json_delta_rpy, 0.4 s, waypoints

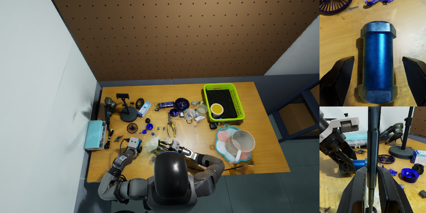R 238 30 101, 37 93 4, 93 -37 0, 12. L 248 183 32, 59 -19 -79, -30 -95 0, 57. Camera -10 50 1037, 47 -2 -88, -4 -100 1

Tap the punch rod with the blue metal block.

{"right": {"position": {"x": -0.4, "y": -0.1, "z": -8.6}, "rotation": {"roll": -0.5, "pitch": 0.1, "yaw": 0.4}, "grip": 0.00}, "left": {"position": {"x": 0.8, "y": -0.6, "z": -6.7}, "rotation": {"roll": 0.1, "pitch": -0.1, "yaw": -0.2}, "grip": 0.16}}
